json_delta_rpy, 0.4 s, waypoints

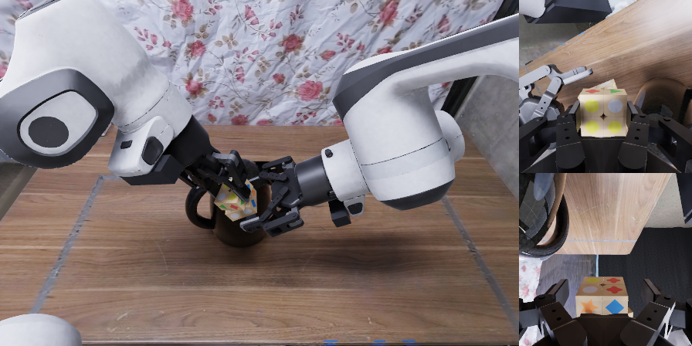R 342 52 264, 1 87 -50, -100 1 0, 80. L 342 81 300, 1 -50 -87, 38 81 -46, 46. Camera 11 42 688, 70 -2 -72, -1 -100 2

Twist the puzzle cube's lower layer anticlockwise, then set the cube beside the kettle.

{"right": {"position": {"x": -1.7, "y": -60.0, "z": 26.7}, "grip": 1.00}, "left": {"position": {"x": 7.9, "y": -26.2, "z": -6.3}, "rotation": {"roll": 3.1, "pitch": 1.3, "yaw": 4.1}, "grip": 0.08}}
